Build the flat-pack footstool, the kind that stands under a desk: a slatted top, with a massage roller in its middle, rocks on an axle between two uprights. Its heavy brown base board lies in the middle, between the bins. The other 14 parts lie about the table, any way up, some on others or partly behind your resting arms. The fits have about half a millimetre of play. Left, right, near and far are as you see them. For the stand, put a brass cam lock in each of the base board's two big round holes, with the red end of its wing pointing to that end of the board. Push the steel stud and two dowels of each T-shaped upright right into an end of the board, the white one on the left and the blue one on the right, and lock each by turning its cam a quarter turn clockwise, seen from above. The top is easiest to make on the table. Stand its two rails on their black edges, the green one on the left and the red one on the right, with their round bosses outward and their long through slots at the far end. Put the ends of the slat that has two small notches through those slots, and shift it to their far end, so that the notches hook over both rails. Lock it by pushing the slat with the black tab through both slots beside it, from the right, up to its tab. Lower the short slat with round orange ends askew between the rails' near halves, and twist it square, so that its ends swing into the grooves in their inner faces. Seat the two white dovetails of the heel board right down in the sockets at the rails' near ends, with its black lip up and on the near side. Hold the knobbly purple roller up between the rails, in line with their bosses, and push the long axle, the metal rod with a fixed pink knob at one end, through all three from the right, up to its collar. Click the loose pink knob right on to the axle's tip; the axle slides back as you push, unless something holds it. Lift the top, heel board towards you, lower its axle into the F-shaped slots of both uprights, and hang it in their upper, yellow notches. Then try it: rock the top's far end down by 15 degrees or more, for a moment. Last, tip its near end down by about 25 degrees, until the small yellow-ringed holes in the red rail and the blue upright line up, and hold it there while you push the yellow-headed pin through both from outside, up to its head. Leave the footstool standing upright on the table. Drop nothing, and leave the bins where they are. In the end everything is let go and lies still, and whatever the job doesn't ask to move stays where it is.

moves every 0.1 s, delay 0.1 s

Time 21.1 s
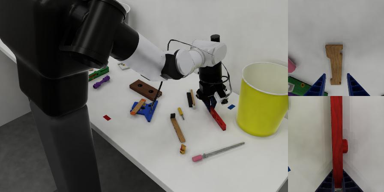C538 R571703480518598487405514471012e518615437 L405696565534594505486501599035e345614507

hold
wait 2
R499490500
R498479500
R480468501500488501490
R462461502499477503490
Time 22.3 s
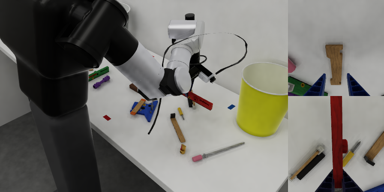C538 R541681481515599495435506424012e517623423 L405696565534594505486501599035e345614507

R439494500498465500490
R436498501499464501490
R438499501499464501490
R437502501499465501490e501497511
R437504501499465500490
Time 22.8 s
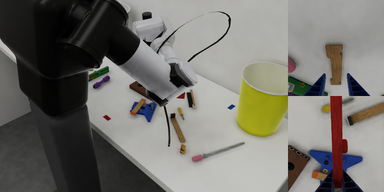C538 R509679481514599502494503400012e520621420 L405696565534594505486501599035e345614507

R438510501500465499490
R438515501500466499490
R441524500499468498490e490497527
R444530500500469498490e489495530
R460529498499476497490
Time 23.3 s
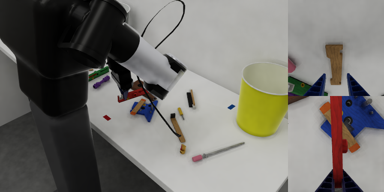C538 R479686482512599509548502412012e515622430 L405696565534594505486501599035e345614507

R469526498499482498490
R481519500500489499490
R488512500500493499490e497495512
R496505500500497499490e501493510
R500501501
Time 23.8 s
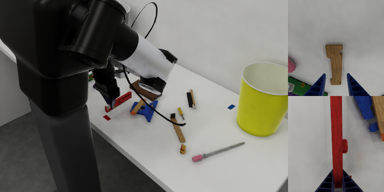C538 R464697482512598513572500431012e510622438 L405696565534594505486501599035e345614507

hold
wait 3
R500504500
R500507500
R500508500
R499507500
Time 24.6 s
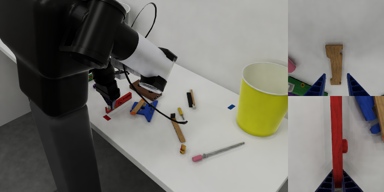C538 R465699482512598513572500431012e510621439 L405696565534594505486501599035e345614507

R499506500e502495505
R499506499e502495506
R501505500
R500505500
R500502501
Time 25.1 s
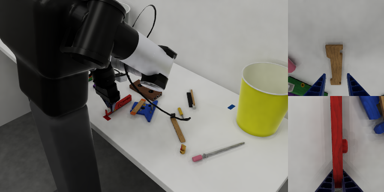C538 R464702482512598513572500431012e510621440 L405696565534594505486501599035e345614507

hold
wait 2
L502506501
L504511501
L505512499
L504510499
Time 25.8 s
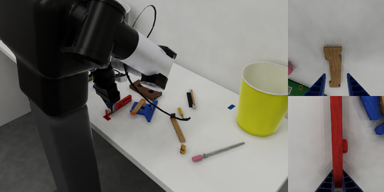C538 R464703482512598513572500431012e510621440 L406698565534594505485500599035e346615508

L503508499
L503507499
L503507500
L502507500
L502507499
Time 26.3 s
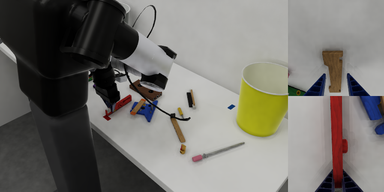C538 R464702482512598513572500431012e510621440 L407702566534594505485501599035e348617508

L502506499
L501503499500501500473
L501502499500501501474
L501501499500500500486
L500501499500500500489
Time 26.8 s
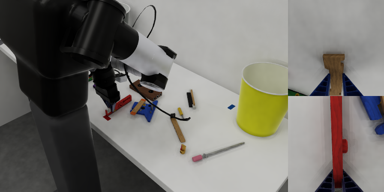C538 R464702482512598513572500431012e510621440 L408703566534594505486500599021e349618508

L500501499500500500489
L500501498500500500489
hold
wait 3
L500490499
L501480498
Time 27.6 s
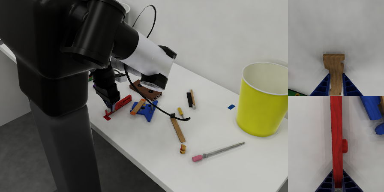C538 R464702482512598513572500431012e510621440 L408703565534594504486501599021e349618508

L516468488501509501490
L531462474501516502490
L542468465501520501490
L545477461501523501490
L547486459501524501490
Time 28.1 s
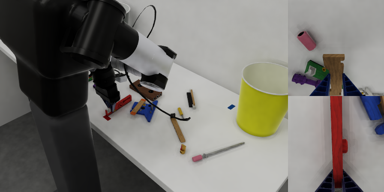C538 R464702482512598513572500431012e510621440 L420689553532595497508501600021e348615512

L548492459501523500490
L549497458500523499490
L549500458500524499490
L547510459499523498490
L546517460499522497490
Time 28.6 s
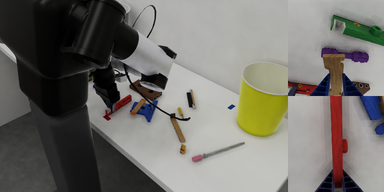C538 R464702482512598513572500431012e510621440 L444688530527595484548501587021e361621521

L535521469499517498490
L527521477499512499490
L516517488500507500490
L510510493500505499490
L505504499
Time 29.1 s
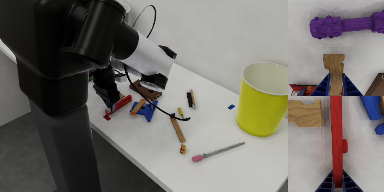C538 R464702482512598513572500431012e510621440 L458697517525594476568501573021e375628522

L502501501
L501499502
L501499501
hold
L501499501
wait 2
L505499498500499500490
L508500496
L506500495
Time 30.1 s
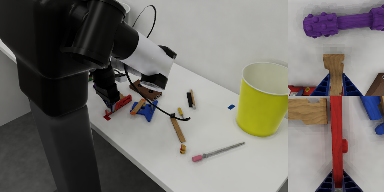C538 R464702482512598513572500431012e510621440 L460698516525594476568500573021e376629522

L504500495
L505500494
L506500493
L504500496
L503500496
